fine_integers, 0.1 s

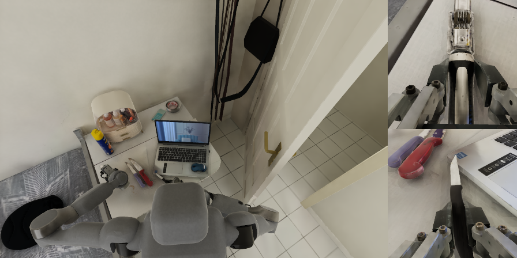R 348 116 14, 52 70 -50, 80 -59 0, 16. L 419 491 21, 42 50 -76, 76 -64 0, 28. Camera -93 -30 1335, 53 -3 -85, -5 -100 0
34800,11641,1394,-21329,-10789,-12328,1596,41934,49142,2143,-24503,-11383,-9013,2770

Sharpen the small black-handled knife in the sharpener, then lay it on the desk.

34724,11438,2993,-21306,-10732,-12318,0,41861,48951,3387,-24517,-11380,-9037,0
